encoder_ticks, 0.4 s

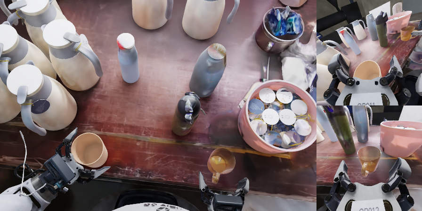R joints -157 -69 72 -134 -90 27 -22, 247 -174 80, 100 2 -3, 2 -100 0, 125. L joints 104 5 -32 -135 52 33 47, 265 188 168, 74 -68 1, -64 -70 -31, 126. Camera 142 26 874, 34 1 -94, 12 -99 3
258,1258,2871,519,1027,2355,1800,125,3226,2104,1682,509,2643,2418,2579,126

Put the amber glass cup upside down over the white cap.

315,1239,2869,559,1031,2351,1822,126,3259,2107,1735,496,2569,2465,2648,126
